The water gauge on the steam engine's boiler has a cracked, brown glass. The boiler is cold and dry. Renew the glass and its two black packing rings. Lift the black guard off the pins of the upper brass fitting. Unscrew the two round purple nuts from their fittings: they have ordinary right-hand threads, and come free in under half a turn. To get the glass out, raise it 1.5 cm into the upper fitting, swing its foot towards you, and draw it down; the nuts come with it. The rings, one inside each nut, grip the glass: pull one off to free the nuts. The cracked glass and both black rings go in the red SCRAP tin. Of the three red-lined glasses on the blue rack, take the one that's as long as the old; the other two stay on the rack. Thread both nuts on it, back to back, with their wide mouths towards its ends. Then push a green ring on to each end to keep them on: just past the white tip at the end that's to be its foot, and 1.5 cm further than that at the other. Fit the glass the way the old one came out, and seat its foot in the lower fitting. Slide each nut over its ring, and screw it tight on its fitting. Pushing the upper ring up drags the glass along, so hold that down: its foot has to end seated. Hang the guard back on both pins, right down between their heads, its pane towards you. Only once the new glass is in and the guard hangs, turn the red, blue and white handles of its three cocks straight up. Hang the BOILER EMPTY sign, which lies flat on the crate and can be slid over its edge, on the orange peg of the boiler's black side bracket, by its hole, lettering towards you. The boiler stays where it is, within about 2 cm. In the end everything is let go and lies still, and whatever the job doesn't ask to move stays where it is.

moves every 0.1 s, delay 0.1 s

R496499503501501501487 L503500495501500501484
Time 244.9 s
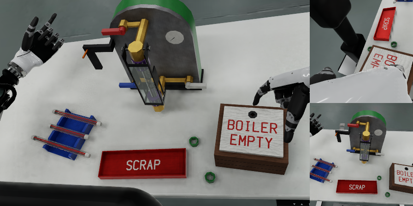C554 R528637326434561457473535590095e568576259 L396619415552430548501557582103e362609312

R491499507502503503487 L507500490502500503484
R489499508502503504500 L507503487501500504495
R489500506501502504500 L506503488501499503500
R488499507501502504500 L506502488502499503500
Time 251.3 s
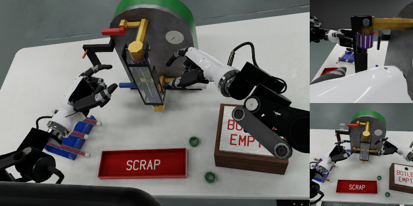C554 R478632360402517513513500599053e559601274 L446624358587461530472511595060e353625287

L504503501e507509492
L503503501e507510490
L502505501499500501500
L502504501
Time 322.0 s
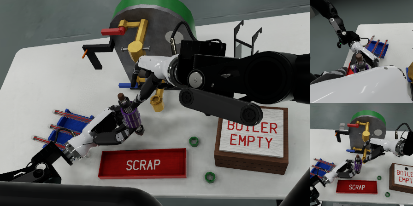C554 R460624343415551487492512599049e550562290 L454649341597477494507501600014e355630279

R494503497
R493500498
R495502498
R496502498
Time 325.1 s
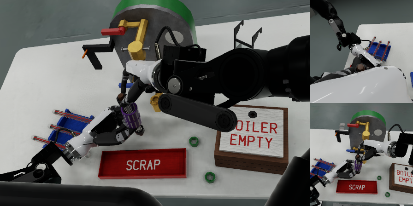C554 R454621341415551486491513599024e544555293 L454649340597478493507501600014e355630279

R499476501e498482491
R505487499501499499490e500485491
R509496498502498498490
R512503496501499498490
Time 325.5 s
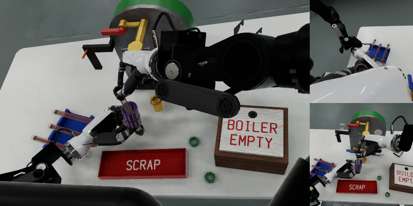C554 R456616340416553485490512599024e545551289 L454649340597478494507501600014e355630279

R512504496501499498490
R513504496501499498490
R513504496501499498490
R512504496501498498490
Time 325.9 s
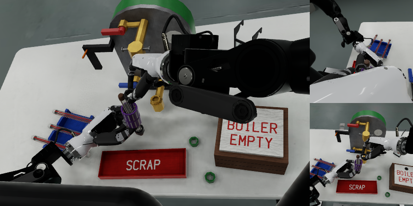C554 R462618339418556485489511599024e548551287 L454649340597478494507501600014e355630279

R509507495
R507510495500499499490
R506512495500499498490
R506512495
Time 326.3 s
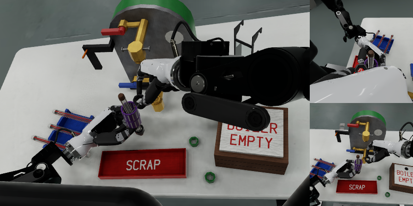C554 R465622337420558483487511599024e550552285 L454649340597478494507501600014e355630279

R505512495501499498490
R505512495
R505512495500498498490
R504509495
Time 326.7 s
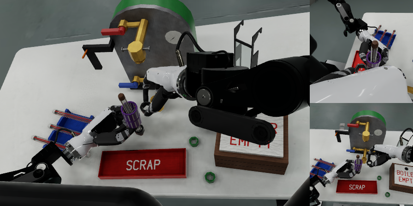C554 R467627335422561482486510598024e551553285 L454649340597478494507501600014e355630279

R503509496
R503512496501499499490
R504514495500498498490
R502514494500498498490
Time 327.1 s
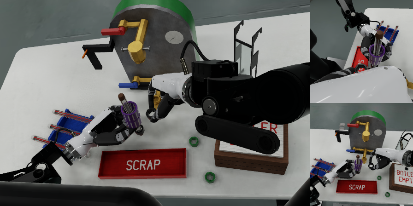C554 R469632333424562482485510598024e551555286 L454649340597478494507501600014e355630279

R502514495
R502514494500498498490
R502514494
R501510495500499499490
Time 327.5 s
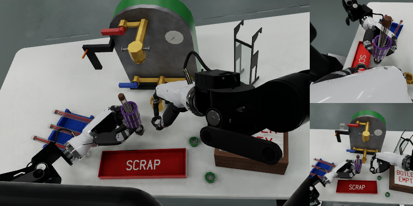C554 R471637332426565481483509598024e551557287 L454649340597478494507501600014e355630279

R501511495500499498490
R501513496
R501514495500498498490
R501514494
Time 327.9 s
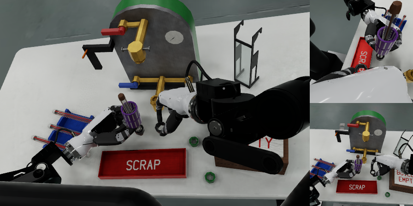C554 R472642330428567480482509598024e551559288 L454649340597478494507501600014e355630279

R501514495500498498490
R501515495
R501514496501498498490
R501511496
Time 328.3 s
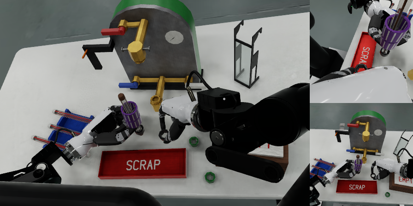C554 R473648329430569479480509598024e550561290 L454649340597478494507501600014e355630279

R500511497
R500513497500499498490
R501515496500498498490
R500515496500498498490
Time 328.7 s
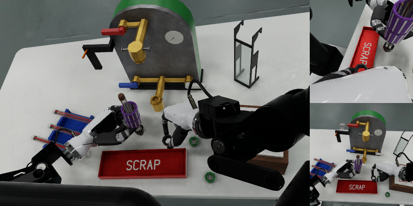C554 R473652328432571479479509597024e549563292 L454649340597478494507501600014e355630279

R501515496500499498490
R500515495501498498490
R500515496
R499511497500499499490
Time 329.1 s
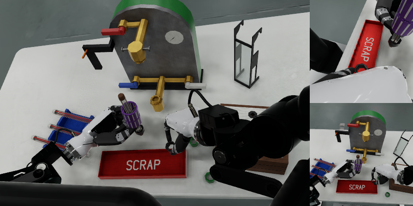C554 R474658326435573478477508597024e547566294 L454649340597478494507501600014e355630279

R500511497500499498490
R499513497500498498490
R499515497
R499515497500498498490
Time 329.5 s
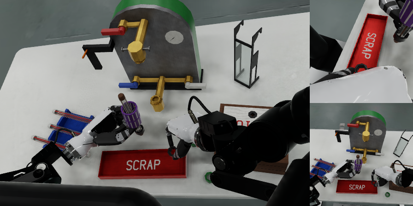C554 R475663326437574478476509597024e546570296 L454649340597478494507501600014e355630279

R499516497
R499515498501498498490e500516502
R500516497e501516501
R501513496499500499490
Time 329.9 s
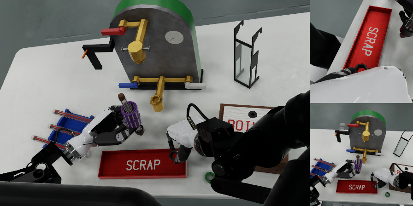C554 R475669325439576477474508596024e545574298 L454649340597478494507501600014e355630279

R499506498
R498501499
R499500500500499500517
R499500500500499500517
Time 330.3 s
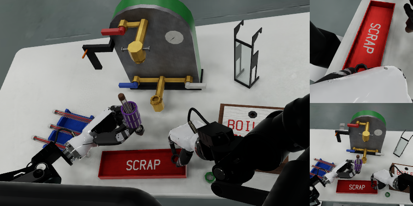C554 R475671324440576477474509596024e545576298 L454649340597478494507501600014e355630279

R499500500500500500508
hold
hold
hold
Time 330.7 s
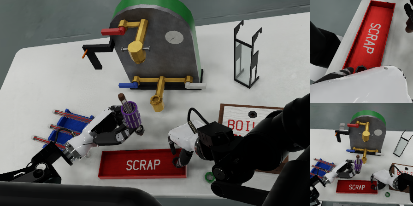C554 R475671324440577477474509596030e545575297 L454649340597478494507501600014e355630279

hold
R499489511498503506510
R499477522496506512510
R502471529496509513514
R501471526496510513512
R496470522496509513514
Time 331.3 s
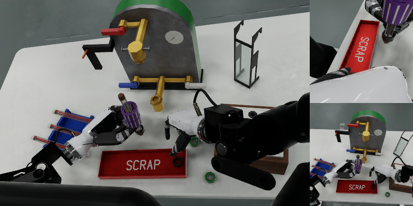C554 R472660333424561479482511598044e549573294 L454649340597478494507501600014e355630279

R494470520495509513511
R490470517495508513507
R488471515495508513500e507504493
R482475511495508513500e503509498
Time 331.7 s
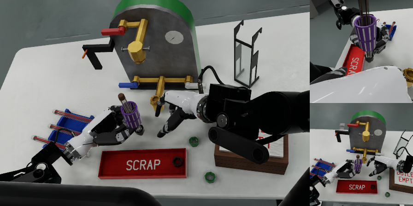C554 R466646340411543484490515598052e552573291 L454649340597478494507501600014e355630279

R479482507494509513500
R485492502496505507500
R495500498
hold
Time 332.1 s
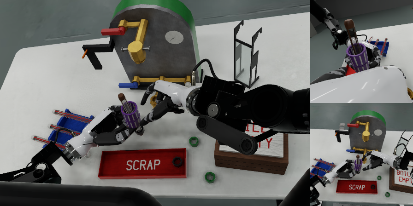C554 R461641342406532490496519598053e552575291 L454649340597478494507501600014e355630279

hold
hold
R498502500
R496502499
R494503499
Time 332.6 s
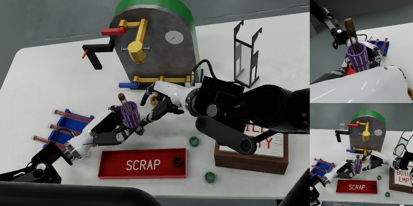C554 R460642342406532490496519598053e551576292 L454649340597478494507501600014e355630279

R495503499
R495502499
R496502500
R497502500
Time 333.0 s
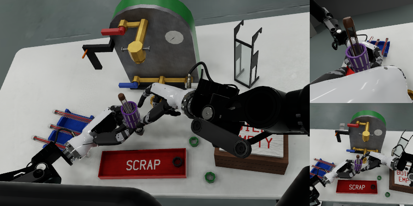C554 R458642342406532490496520598053e550576293 L454649340597478494507501600014e355630279

R497501500
R497501500500500501500
R496501500
R497502500
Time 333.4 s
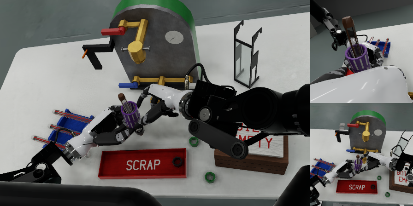C554 R457643342406531489496520598053e549577294 L454649340597478494507501600014e355630279

R496502500
R496502500
R496502500
R497501500
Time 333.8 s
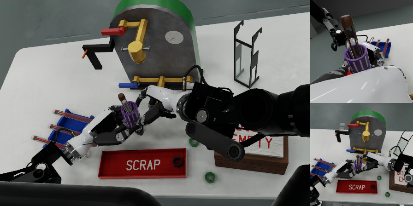C554 R456644341406531489496520598053e549578295 L454649340597478494507501600014e355630279

R497501500
R498501500
hold
hold
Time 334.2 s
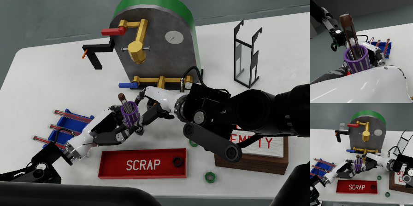C554 R455644341406531489496520598053e548578295 L454649340597478494507501600014e355630279

R500500501500500500467
R500500501500500500467
R500500500500500500486
R500500500500500500489
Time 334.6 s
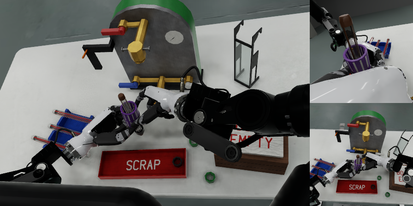C554 R455644341406531490496520598038e548578295 L454649340597478494507501600014e355630279

R500500500500500500489
R500500500500500500489
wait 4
R501494500500500495490
R502488500499500490490
R500488501500500493490
R499487502
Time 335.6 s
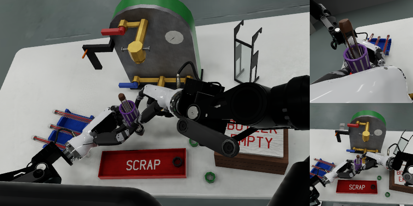C554 R455641341409539489498521598038e547574296 L454649340597477493507501600014e355630279

R500486500
R501483501
R501484501
R501486501
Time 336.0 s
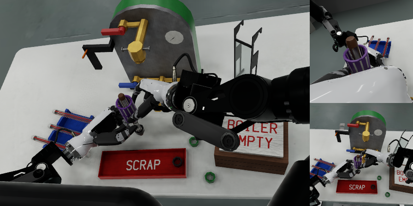C554 R455636341409539489498521598038e547570295 L454649340597478494507501600014e355630279

R501486501
R501485501
R501484501
R501484501
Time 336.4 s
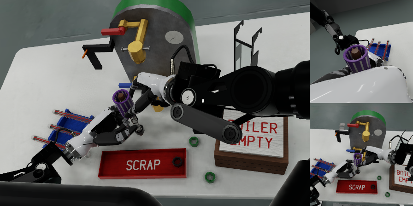C554 R455631341409539489498521598037e548567294 L454649340597478494507501600014e355630279

R501486501
R501486501
R501485501
R501483501
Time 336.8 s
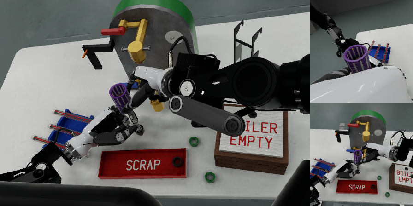C554 R455625341409539489498521598037e548564292 L454649340597478494507501600014e355630279

R501483501e499485496
R501486501e498485496
R500484502
R500484501
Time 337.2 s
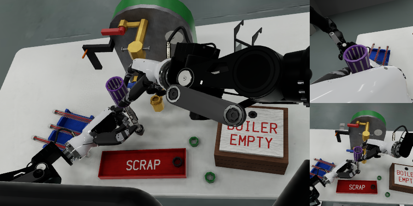C554 R455620341409539489498522598037e548559291 L454649340597478494507501600014e355630279

R500483501
R501484501
R501486501
R505489500501501500490e500487493
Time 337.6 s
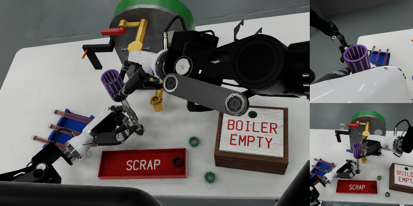C554 R455614341409539489498521598037e549556289 L454649340597478494507501600014e355630280

R508490500500503500490e502486490
R509490500 L495500499499503505490
R511494500501502500490 L489501499497506510490
R510498500 L488500499497506509490
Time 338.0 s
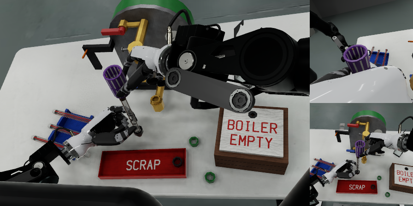C554 R458612340409540492500522598037e550553286 L452650340598484490511504599014e352627281

R510499499501502500490 L489501497498506510490
R511500498501503500490 L489503494498507513490
R509500499e503494492 L491502495498506510490
R510501500500502500490e503494492 L493503493499506510490
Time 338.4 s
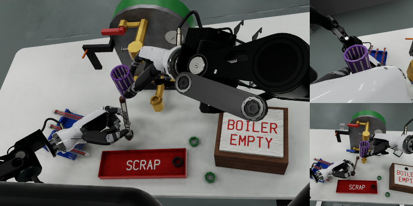C554 R462613340409540494503522598037e552553283 L448651339598498482518510598014e346620284

R509498500501502501490 L493506490499506513490
R509499499 L494504493499505511490
R509500499500502500490 L496504493499505510490
R510502499 L497505492500505511490
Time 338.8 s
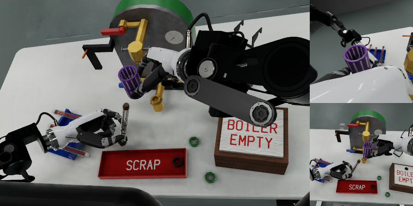C554 R465613339408540497505521598037e554552281 L445653336596514475523515596014e343616287

R509502499500502500490 L497504492500504511490
R505501499 L497504493500504511490
R503500500 L498504493500504510490
L498503494501503509490
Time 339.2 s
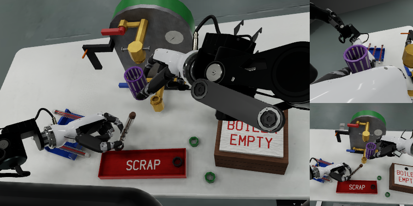C554 R468613339408540498507521598037e555552279 L444655333591529470525519595014e342613289

L499503494501503508490
Re498495499 L500501497500502504490
Re497494499 L500501497500502504490
R498496501 L499503496500502506490
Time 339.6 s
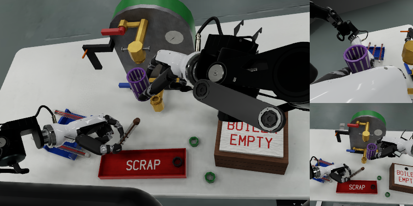C554 R468613339408540498507521597037e554552279 L443657332588536468525521594014e342611291

L500503495501502506490
L500503496501502506490
L501502496500501505490
L501501496501501504490
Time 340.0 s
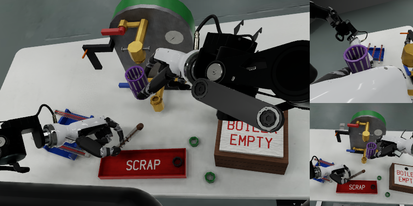C554 R468613339408540498507521597037e554551279 L443658330584544467525523594014e343610293

L501501497501502503490e501491510
L501502497500502504490e501489512
L499501500501501505490
L500501498501501505490
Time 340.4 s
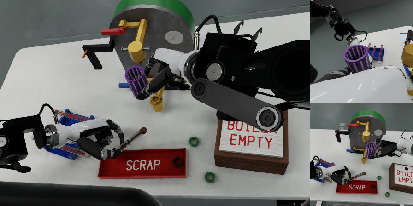C554 R468613339408540498507521597037e554551279 L442659329580549466525524594014e344608296

L501502497500501504490
L501502496500501504490
L501502496501501505490e503488513
L501501497501502505490e504485516
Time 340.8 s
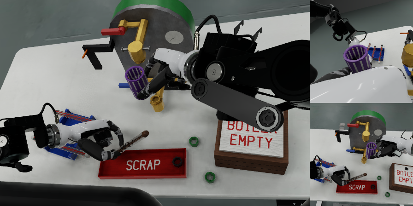C554 R468613339408540498507521597037e554551279 L442661328577554466524526594014e345607299

L500500500501502504490
hold
hold
hold
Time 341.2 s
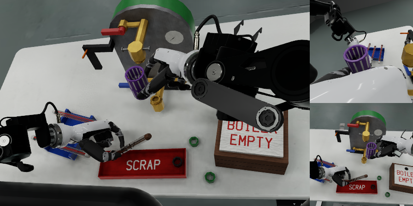C554 R468613339408540498507521597037e554551279 L442661328574557465524526594014e348601305

hold
L499505496501501508490
L499509493501502516490
L502507494502503518490e544434558
L500505502505503519490e559428554
L503503504506503519490
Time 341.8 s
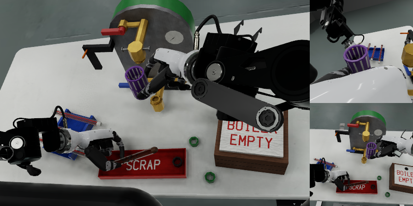C554 R468613339408540498507521597037e554551279 L440667324558573464517532593014e361587317

L505504503505503518490
L505507501504503518490
L504509501504502518490e574468503
L505504501503502511490
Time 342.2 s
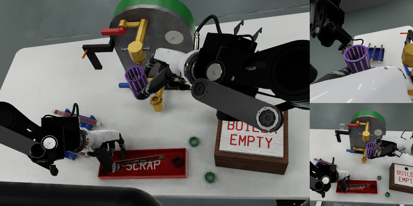C554 R468613339408540498507521597037e554551279 L440670324536587467508532594014e385571325

L505499502502503503490
L501500501500501500518
L500500501500500500518
L500500501500500500514
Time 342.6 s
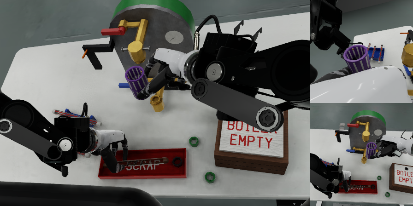C554 R468613339408540498507521597037e554551279 L442670324532589468510531595020e394568325

L500500501500500500505
hold
hold
hold
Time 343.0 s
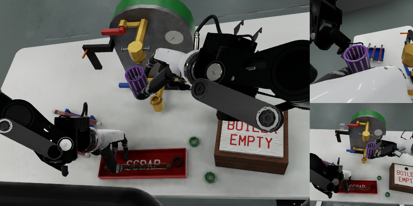C554 R468613339408540498507521597037e554551279 L442670324532589468510531595022e393567325

L497496503501501500500
L493492506502502500500
L491491507
L491491507502501500500e505478494
